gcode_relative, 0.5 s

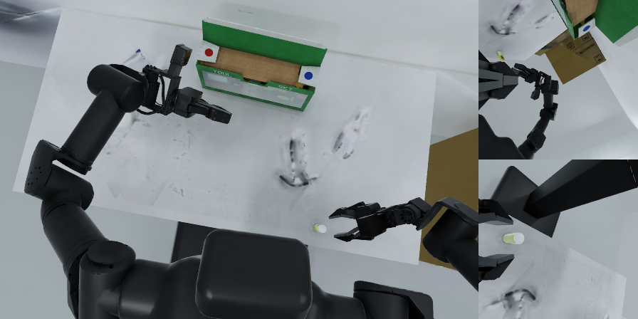R 167 -234 105, -28 65 -71, 91 41 1, 43. L 379 110 238, -22 -97 4, -48 14 86, 0. Camera 153 29 1191, 13 3 -99, 17 -98 0

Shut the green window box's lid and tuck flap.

T1 G91 G1 X-9.8 Y20.6 Z-22.9 A0.2 B-0.1 C0.0 S45.2
